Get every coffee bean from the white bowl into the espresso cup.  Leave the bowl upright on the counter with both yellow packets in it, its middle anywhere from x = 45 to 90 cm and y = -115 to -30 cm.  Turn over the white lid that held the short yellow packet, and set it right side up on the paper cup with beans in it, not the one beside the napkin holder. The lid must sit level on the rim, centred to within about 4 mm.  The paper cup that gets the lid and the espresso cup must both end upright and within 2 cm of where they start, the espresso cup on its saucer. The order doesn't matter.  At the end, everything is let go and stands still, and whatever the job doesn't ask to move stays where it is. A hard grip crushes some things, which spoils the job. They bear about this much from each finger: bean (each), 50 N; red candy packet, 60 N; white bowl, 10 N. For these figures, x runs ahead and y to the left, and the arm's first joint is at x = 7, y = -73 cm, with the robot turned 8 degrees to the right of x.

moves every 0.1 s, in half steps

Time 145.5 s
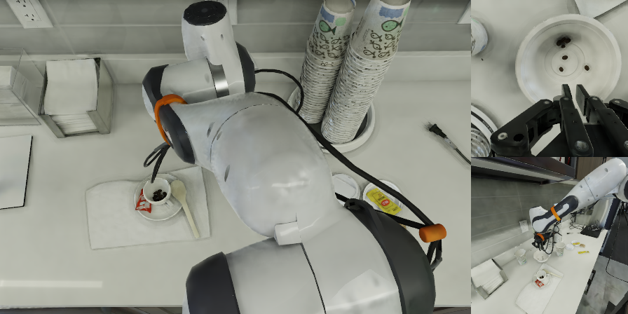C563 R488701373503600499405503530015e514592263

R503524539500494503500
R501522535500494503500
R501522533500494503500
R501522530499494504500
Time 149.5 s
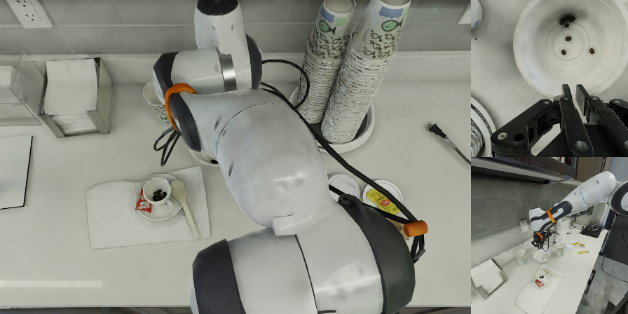C563 R491704380502600499404502528016e514601267

R485520456500496500520
R477528431502492501517
R469532416503490500508
R471526417503488500500
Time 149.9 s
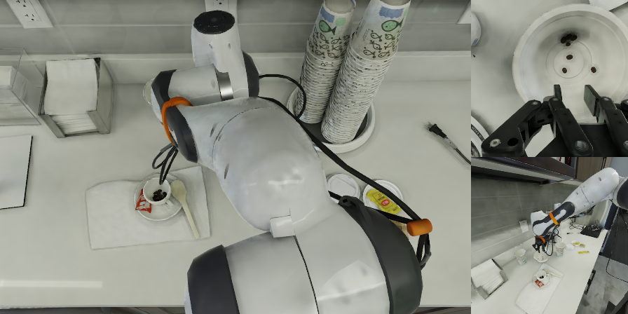C563 R488709372501600499403502526035e513596265

R477534428503490500500
R485538443503490500500
R491542458503492500500
R494532476503494500500
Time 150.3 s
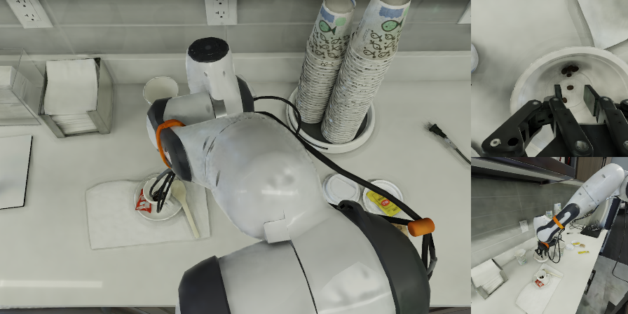C563 R486715363501600498403502524034e512592262

R496528489504494498500
R494522498506494500500
R492516504506494500500
R492516504504494498500
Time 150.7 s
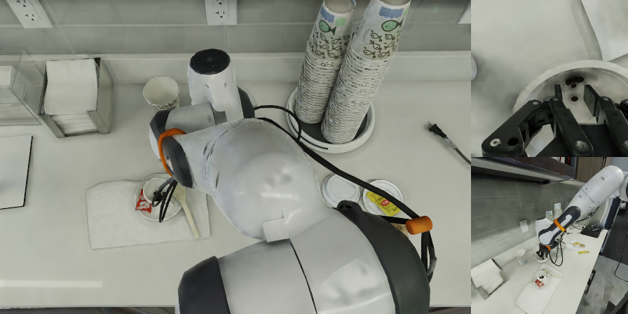C563 R486718360501600498403502524034e512592262

R490516505504494498500
R489514507504494498500
R489516507506494500500
R490520505506494500500
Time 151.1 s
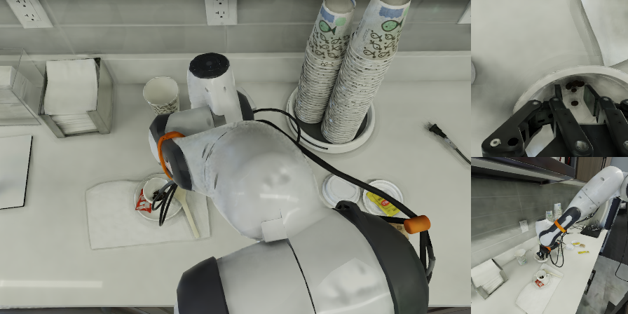C563 R486720359501600498403502523034e512592262

R491518508504494498500
R492518506504494498500
R489520507504494498500
R489518509504494498500
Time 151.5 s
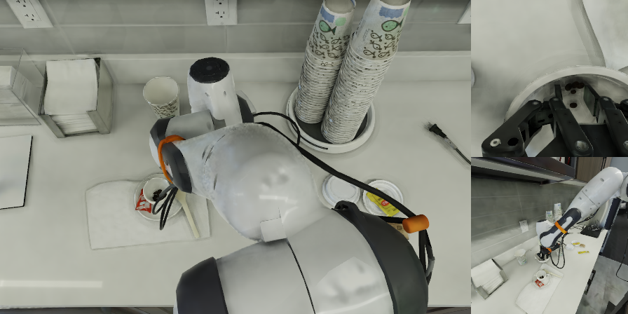C563 R486721358501600498403502523034e512592262

R491516511504496498500
R490512515506496500500
R491510516506496500500
R491510516506496500500
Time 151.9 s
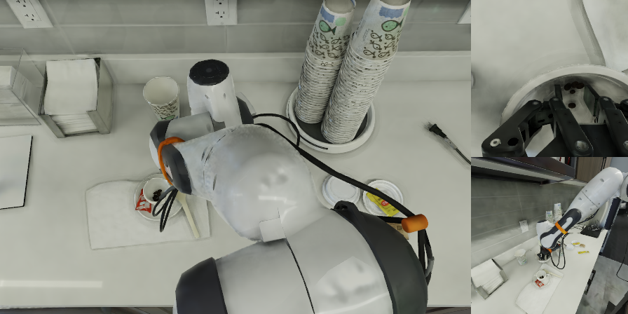C563 R486722358501600498403502523034e512592262

R491510516504496498500
R491510513
R492510512
R495508512
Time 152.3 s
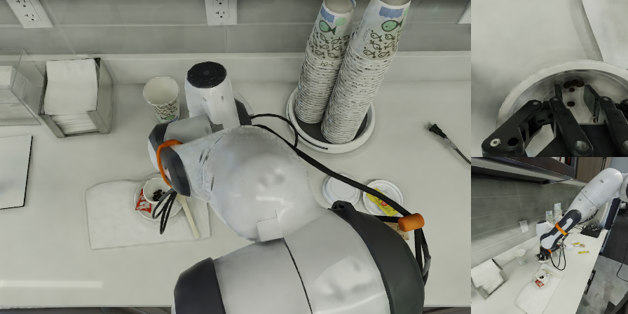C563 R485722358502600500402502521034e511592262

R498504512
R499504510
R500504506
R500504503
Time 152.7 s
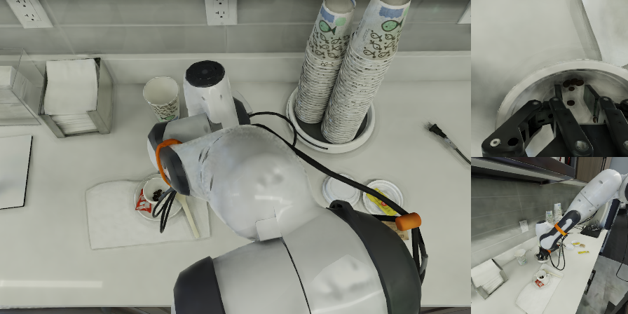C563 R485722360502600501402502521034e511593262

R503504500
R503504497
R503504497
R503504497
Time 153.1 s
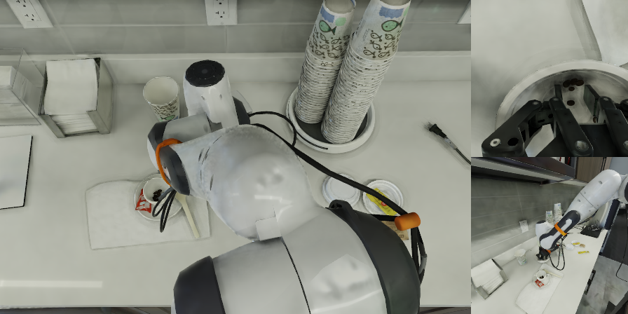C563 R485722360502600501402502521034e511593262

R504504495497500500465
R504504495497500500465
R504504495497500500468
R504506493497500500478
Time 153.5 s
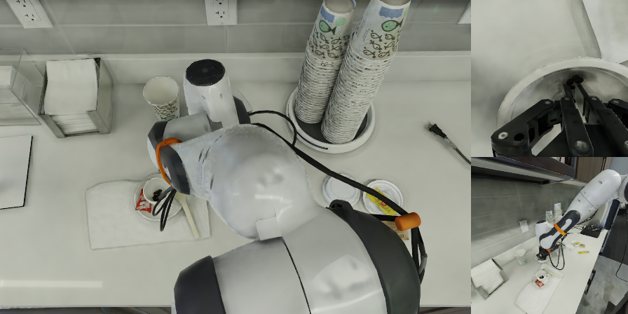C563 R485722361502600501402501521009e511593262

R502506491497500500487
R502506491497500500495
R502504491497500500495
R502504491497500500495
R502504491
R502504491
R502504491
R502504491
R502504491
R502504491
R502504491
R502504491
R502504491
R502504491
R502504491
R502504491
R499476489
R498448487
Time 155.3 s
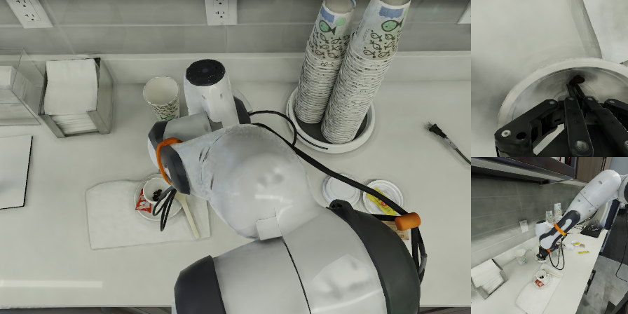C563 R485722361502600501402501521005e511593262

R488406480497498500495
R479364472497496500495
R458366454497488500495
R442386435497480500495
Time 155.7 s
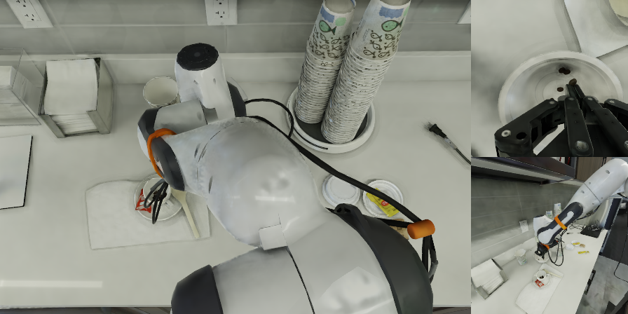C563 R480710361501600501402501518005e511588259

R434418417498476499495
R431450405497472497495
R435466400497470497495
R437470404497468497495
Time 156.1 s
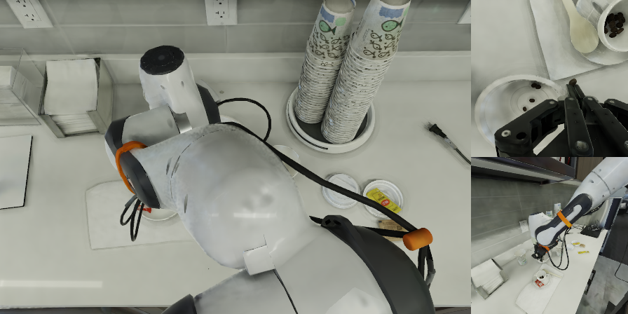C563 R468705352502600500400501506005e509583254

R461470425498476499495
R462468431500474500495
R459468431502474501495
R450468426502470501495
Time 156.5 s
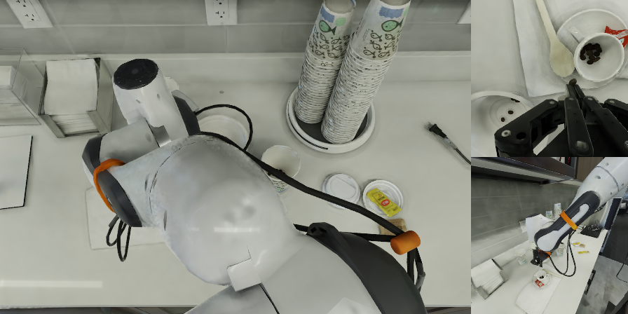C563 R459705344502600499400502494005e507581251

R461468435502476501495
R464478440504478501495
R473488448504480501495
R478494452504482501495
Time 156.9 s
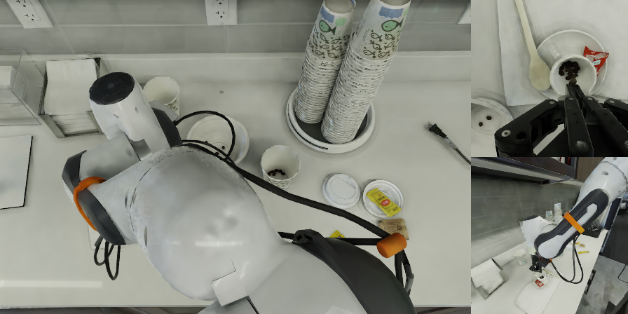C563 R452705337502600499401502485005e505579249

R487492463504486501495
R498496475504490501495
R507500485504492501495
R512502489503494503495
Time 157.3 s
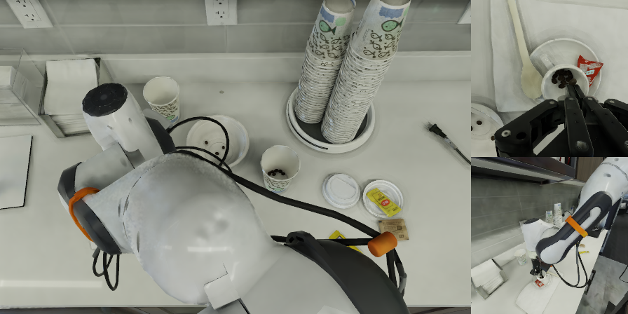C563 R450708334502600499402502481005e504579249

R512504492
R512506495
R511506496
R511508496
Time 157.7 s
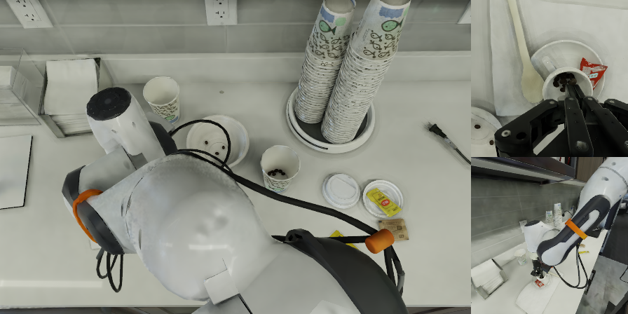C563 R450710334502600499402502481005e504580250

R510506498
R510500498
R510494498
R510490498
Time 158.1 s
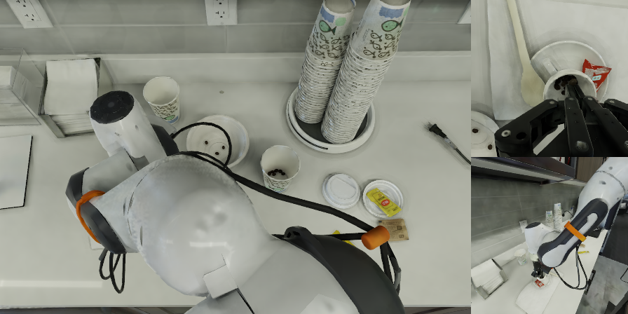C563 R451712334502600499402502481005e504581251

R510486498
R508486496
R508486494
R508486491
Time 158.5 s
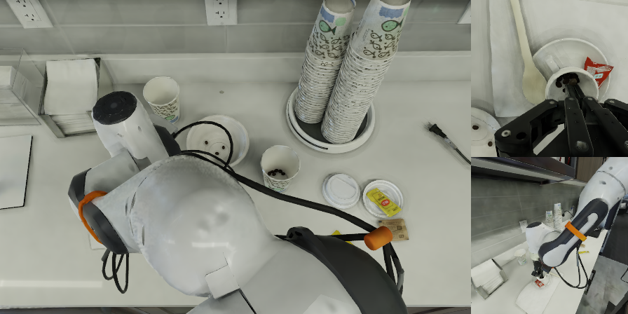C563 R451712335501600500402501479005e504581250

R505488491
R504492493
R501496496
R498502499
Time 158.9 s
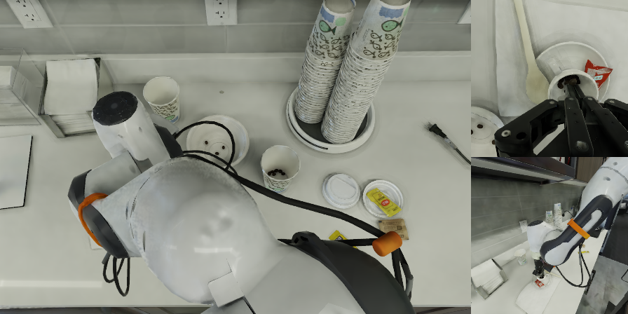C563 R452710334501600501402501479005e505579249

R497504500
R496504502
R496504502
R495504503
R495504503
R495504503
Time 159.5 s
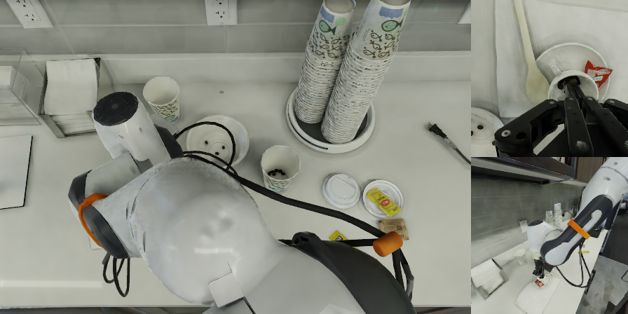C563 R452710333501600500402501479005e505579249

R495504503
R495504503
R497504503
R497504503
R499504504
R499502504
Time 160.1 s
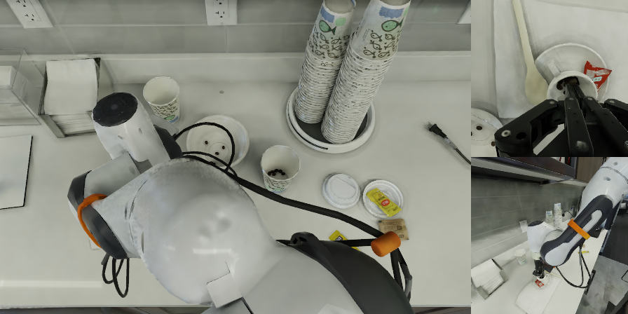C563 R452710333501600500402501479005e504579249

R499502504
R496500505
R497500503
hold
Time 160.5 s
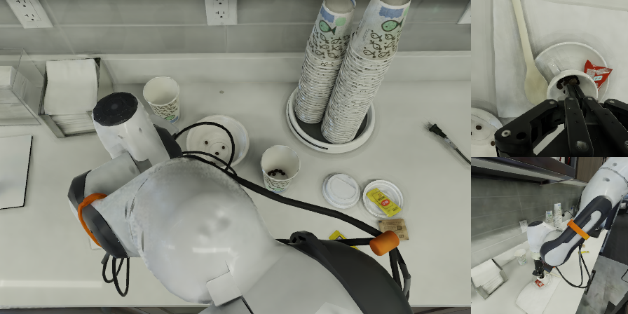C563 R452711334501600501402501479005e504579249

R499500502500500500514
R500498500500500500510
R500498500500500500509
hold
